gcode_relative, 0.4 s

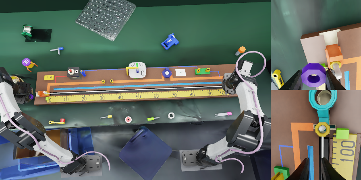R 371 -478 89, 26 -20 -95, -96 2 -27, 14. L 346 556 114, 2 0 -100, 98 -22 2, 25. Camera 81 24 1084, 27 -1 -96, -5 -100 0

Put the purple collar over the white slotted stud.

T1 G91 G1 X0.0 Y0.0 Z0.0 A0.0 B0.0 C0.0 S13.8
T2 G91 G1 X22.2 Y-31.7 Z0.0 A-0.4 B0.0 C5.3 S0.0
